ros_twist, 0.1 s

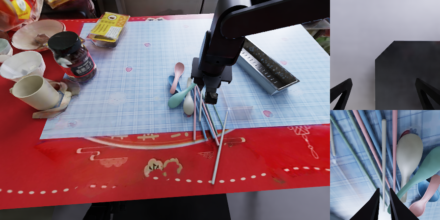R 511 -96 57, 8 -1 -100, 17 98 1, 15. L 219 274 -383, 35 0 -94, 0 -100 0, 99. Base. Camera 221 27 422, 50 0 -86, -1 -100 -1

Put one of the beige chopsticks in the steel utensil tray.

right_twist: {linear: {x: 0.003, y: 0.004, z: -0.029}, angular: {x: 0.00, y: 0.00, z: 0.00}}
right_gripper: {position: 0.016}
left_twist: {linear: {x: 0.000, y: 0.000, z: 0.000}, angular: {x: 0.00, y: 0.00, z: 0.00}}
left_gripper: {position: 0.099}
cmd_vel: {linear: {x: 0.000, y: 0.000}, angular: {z: 0.00}}
